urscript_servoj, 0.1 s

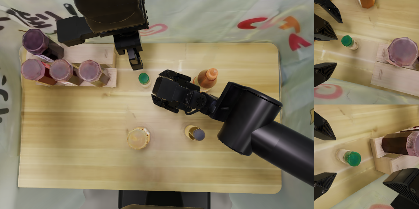R joints -7 -33 61 -106 -1 37 11, 268 29 98, 31 55 -78, 93 -33 13, 65. L joints -98 16 -129 -99 -87 -52 -1, 335 90 205, -7 -3 -100, 98 20 -8, 47. Camera 161 4 785, 7 4 -100, 3 -100 -4
servoj([-0.1232, -0.5696, 1.0617, -1.8471, -0.0130, 0.6383, 0.1866]) # right
rq_move(94) # right
servoj([-1.7124, 0.2873, -2.2553, -1.7203, -1.5118, -0.9113, -0.0230]) # left
rq_move(138) # left

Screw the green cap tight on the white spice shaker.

halt
